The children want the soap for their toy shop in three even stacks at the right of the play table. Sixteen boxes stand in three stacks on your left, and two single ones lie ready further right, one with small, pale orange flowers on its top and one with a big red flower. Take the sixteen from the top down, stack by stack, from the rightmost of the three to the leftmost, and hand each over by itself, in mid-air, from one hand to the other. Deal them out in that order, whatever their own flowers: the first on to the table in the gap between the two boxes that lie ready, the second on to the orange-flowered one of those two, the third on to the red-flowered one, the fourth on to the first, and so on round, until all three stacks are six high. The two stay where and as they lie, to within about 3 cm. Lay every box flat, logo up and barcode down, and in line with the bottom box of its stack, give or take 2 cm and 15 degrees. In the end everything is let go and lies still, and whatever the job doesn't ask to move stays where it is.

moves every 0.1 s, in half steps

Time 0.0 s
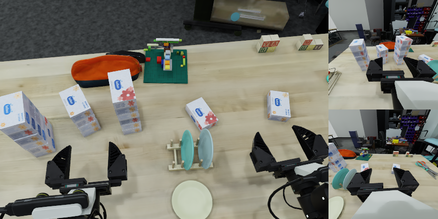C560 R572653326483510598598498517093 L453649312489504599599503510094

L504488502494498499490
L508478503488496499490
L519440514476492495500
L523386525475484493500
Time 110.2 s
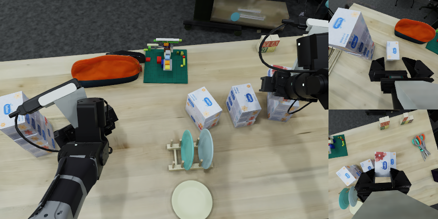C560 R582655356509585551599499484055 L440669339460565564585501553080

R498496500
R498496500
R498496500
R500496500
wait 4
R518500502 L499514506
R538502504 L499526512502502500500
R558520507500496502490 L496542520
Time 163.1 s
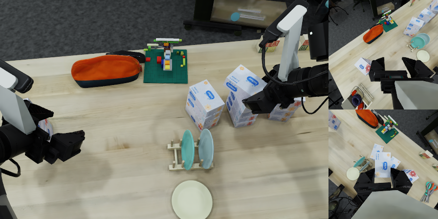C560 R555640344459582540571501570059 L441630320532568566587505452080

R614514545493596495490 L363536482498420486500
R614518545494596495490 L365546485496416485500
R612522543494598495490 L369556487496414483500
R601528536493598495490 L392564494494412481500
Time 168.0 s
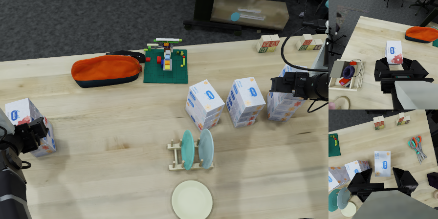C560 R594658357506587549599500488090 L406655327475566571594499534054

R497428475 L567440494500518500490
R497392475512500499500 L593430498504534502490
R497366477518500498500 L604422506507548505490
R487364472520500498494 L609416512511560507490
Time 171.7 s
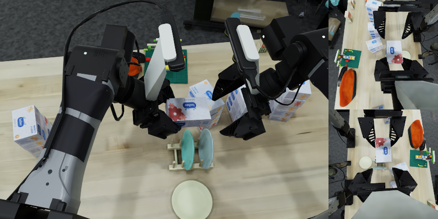C560 R529638325437577493490501599085 L509635326568573507512499401054

R476498501502496498500
R458502501500496498500
R447510502496498496500
R449512506497502494500
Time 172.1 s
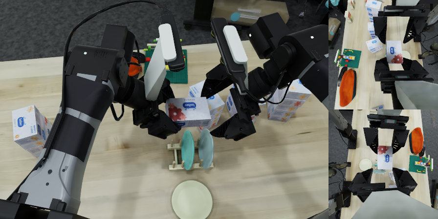C560 R521636323436576491483498599085 L509635326568573507512499401055

R457512507495506493500
R475512509495508493500
R485512510495508493500
R494514513497508494494
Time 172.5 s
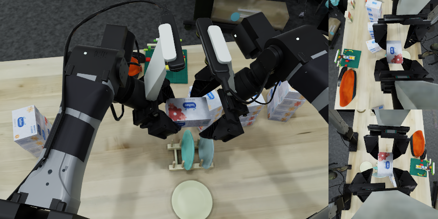C560 R515636322436576490483499599083 L509635326568573507512499401055

R498514514499508494494
R502514514499508494491
R503514510499506494493
R503514510497506494466
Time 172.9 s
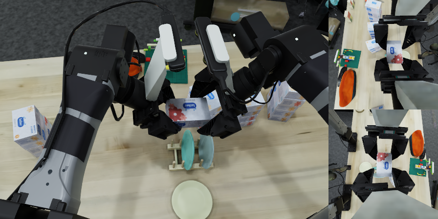C560 R515636323437577491485499599066 L509635325568573506511498401055

R503512508497506494469
R504510502494504495484 L499500506
R502510502494504495487 L499500506
R502510502496504496487 L500498504502500500527
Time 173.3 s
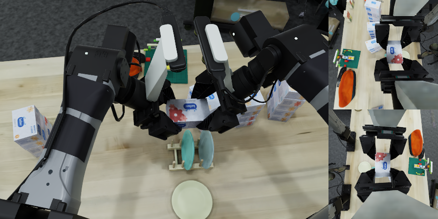C560 R515636324437577492485498599055 L510635325568573506511498401059

R502510502496504498488 L500498504502500500527
R502506500 L500500502500500500516
R502498496 L498504498
R506496497 L483500494
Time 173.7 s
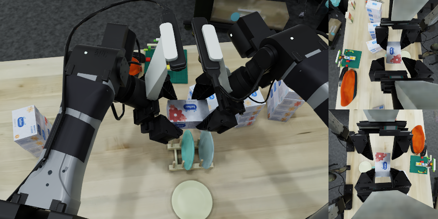C560 R515638324439579492488501599055 L510634326568573507511499401080

R512498497 L467496490
R528498503 L421492485500486498500
R543498509502500502490 L387488483502474496500
R552498520504514502490 L360492470503454494500
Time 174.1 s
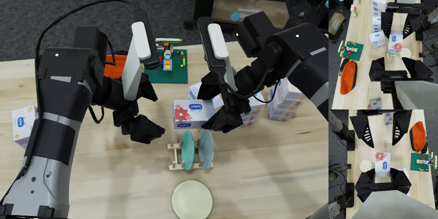C560 R520639325440579492491503599055 L495633326566573515523499403080

R549498526506526501490 L355498461503442494500
R547496530506540501490 L355508461501432494500
R548486534506552499490 L357516468501426492500
R548486538504560496490 L358528472497424490500
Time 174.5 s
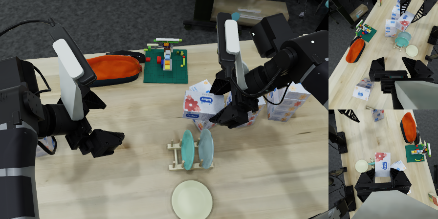C560 R525641331440580503506501600055 L471632322557571540554504416080

R548492540500564496490 L358534472495422487500
R549500544497566494490 L360538476496422485500
R551504546497568494490 L362540476496422485500
R551504550497568494490 L364546478498422484500
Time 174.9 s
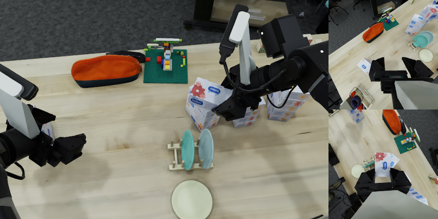C560 R531642339447582522540501592055 L440636320532568567587506452080

R553504548499570494490 L365552481498420484500
R553504548499570494490 L371560485496418481500
R553506546501570494490 L374568490494414481500
R548502540501568494490 L396574496494412479500
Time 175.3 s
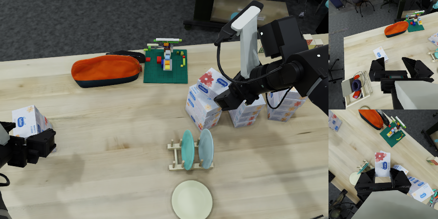C560 R537645347460585535568502573055 L416641322503562578599508490080

R547502533501568494490 L414578496494408479500
R535496524502558496490 L446570494492420479500
R530494518504546496490 L469562490490434479500
R525492511506530497490 L481546486492454485500
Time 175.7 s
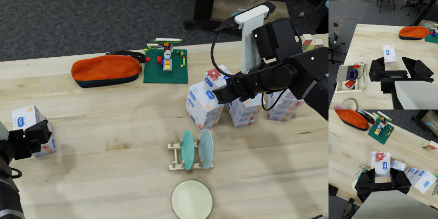C560 R541647351472587541585503553055 L408648324480562576597502523080

R519490508508518497490 L486536480493468491500
R515488506508510497490 L492528479493480493500
R511484505508506497490 L498524482494488495500
R509484505510504497490 L502522484494492497500
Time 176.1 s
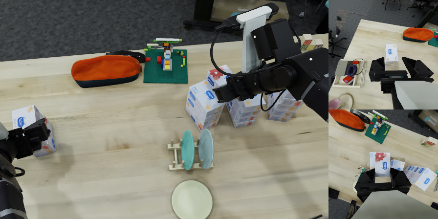C560 R542647351474587542588503548055 L406649323476563573595500532080

R507482505510502497490 L502522484494492497500
R508484501508502497490 L501518488494494497500
R506486499506500499490 L501512492
R504492500 L503508494
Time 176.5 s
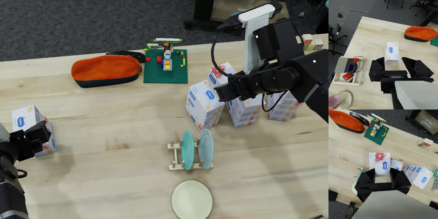C560 R543645351475586546588500547055 L406651321474565571594500534080

L504506496
L504502498
hold
hold
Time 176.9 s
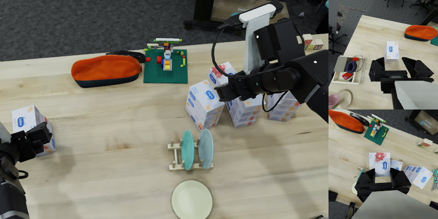C560 R543645351475585546588500547055 L406652321474566571594500535080

hold
R484506500 L499512506502502502500
R464508498 L496524514
R444524494498496500490 L496542522
R432544492 L493556527498502500500
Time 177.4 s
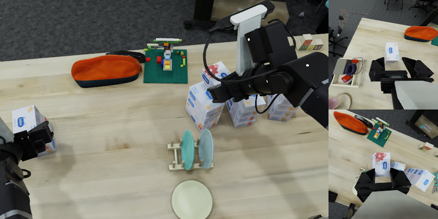C560 R536645351473584548586499551055 L406654324473563573594501533080

R450562496494502499490 L493566525494502495500
R472576497490506497490 L494564519494500495500
R494568499490508497490 L494544515
R500552502490506497490 L495532509
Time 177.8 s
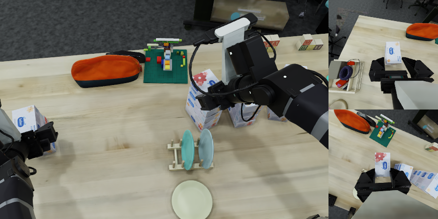C560 R532652350473584547586499551055 L406661327474564573595501532080

R498534502492504497490 L495524506
R498526504494504497490 L496520504
R498524504494504497490 L498516504
R498524502494504497490 L496516504
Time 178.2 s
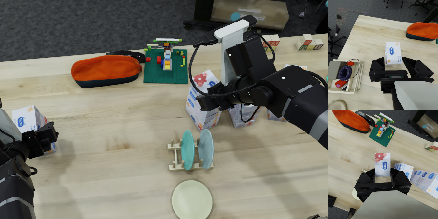C560 R532653350474584547586499550055 L405662327474564573594501533080

R496524502494504499490 L496516504
R496524502494504499490 L498512502
R498520500494502499490 L498504500
R498512500
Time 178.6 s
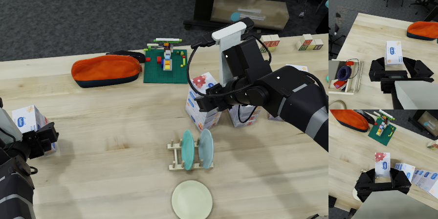C560 R531656351475585546587499549055 L405663327475565572594500533080

R498502500498500500536 L500500500500500500462
R500500500498500500536 L500500500500500500462
R500500500498500500521 L498500500500500500482
L500500500500500500486
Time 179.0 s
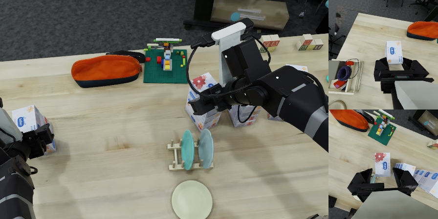C560 R531656351475585545587500549089 L405664327475565572594501533056

L500500500500500500487
L500498500500500500488
R500492498 L504486498
R500486498 L510470497
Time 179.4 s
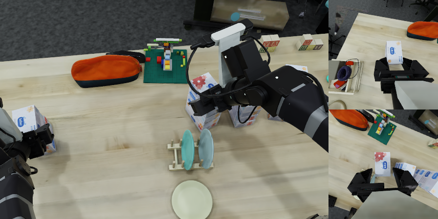C560 R532657350475586544587500549089 L405664327475565572594500533055

R503472494 L545444495500512500490
R503458492 L577416497500524500490
R505444491506500503500 L606400504504546502490
R505432489507500505500 L619388516509564507490
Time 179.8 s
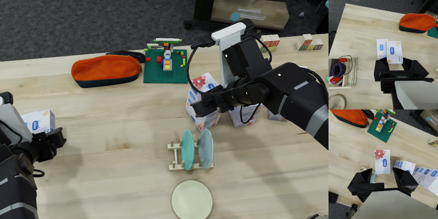C560 R533656348477588541587500549089 L419661323488573567597496522055

R508424487509500505495 L628380523517574510490
R508416487513500508495 L638380524521580510490
R506416483513498508500 L647388521521584510490
R507420477511498505500 L649396517521584508490
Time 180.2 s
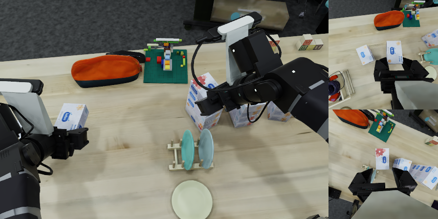C560 R535648345477588542587500549085 L441651324515574565599494485056

R504430468511482507500 L649404515521584508490
R500436462513466508500 L649410513521582506490
R497448453513442510500 L652420511518582504490
R496460445513422512500 L652430509516580502490
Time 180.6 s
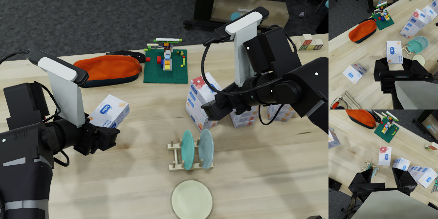C560 R535641339469586540579500561085 L465643325539574554584495445056

R493476441511410511500 L650436507514580500490
R486488432511402511500 L650438505514578500490
R474496431511398513500 L649440503514578498490
R465494434510396517500 L647444501515578496490
